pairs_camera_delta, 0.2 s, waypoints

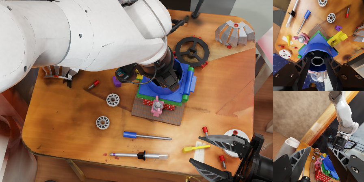R 129 120 759, -94 -35 7, 31 -90 -32, 51. L 62 -40 874, 22 25 94, -53 -78 33, 34. Camera 924, 0 -39 -92

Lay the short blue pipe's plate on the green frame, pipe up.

R: position x=+0 y=-1 z=+0 grip=+1 | L: position x=+0 y=+3 z=+6 rotation rx=-0.4 ry=+0.7 rz=+0.1 grip=-34
